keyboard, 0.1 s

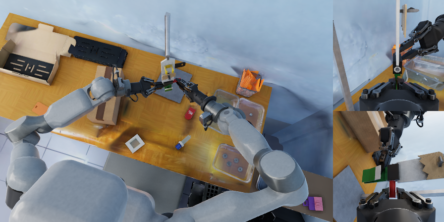R 48 1081 449, -65 33 69, -10 -93 35, 19. L 0 1116 445, 93 30 23, 23 1 -97, 5. Camera 1282, 0 96 28, 100 0 0

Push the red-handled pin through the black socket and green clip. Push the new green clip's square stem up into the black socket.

R> d4 r3 s4 z42 L> x5
